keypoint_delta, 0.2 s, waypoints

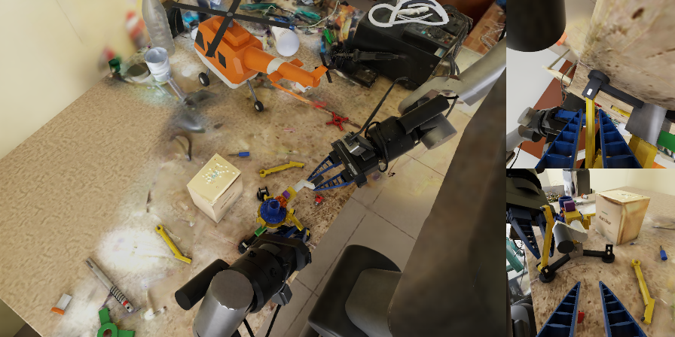R 148 668 328, -83 41 -37, -40 2 92, 24. L 102 675 215, 56 55 61, -82 48 31, 21. Camera 733, 0 88 48, 100 0 0

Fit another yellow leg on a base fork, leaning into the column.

R474495540516538513516537522 L477491476496495508502486509
